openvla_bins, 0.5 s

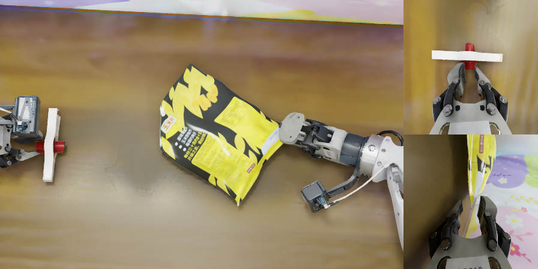R 154 -6 1075, -88 -26 39, -27 -39 -88, 34. L -309 24 1078, 61 21 76, 6 95 -31, 20. Camera 1055, 0 -30 -96

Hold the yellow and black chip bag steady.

128 128 128 128 128 128 69 128 128 128 128 128 128 0
